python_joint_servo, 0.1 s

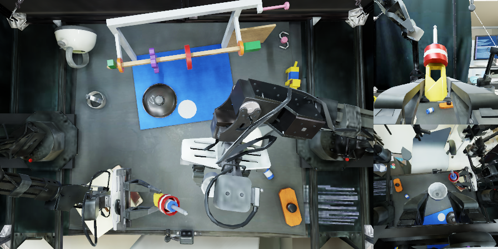R joints -10 6 -21 46 98 -85, -84 -57 361, -69 14 -72, 12 99 8, 45. L joints -38 7 54 144 87 -162, -146 69 244, 0 -94 34, -100 0 -1, 32. Camera 3 -10 870, 6 1 -100, 0 -100 -1
right.servo_j([-0.178, 0.100, -0.369, 0.795, 1.717, -1.475])
right.gripper.move(0.045)
left.servo_j([-0.663, 0.122, 0.939, 2.516, 1.518, -2.827])
left.gripper.move(0.032)

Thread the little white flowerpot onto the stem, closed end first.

right.servo_j([-0.184, 0.106, -0.428, 0.928, 1.758, -1.592])
right.gripper.move(0.029)
left.gripper.move(0.020)
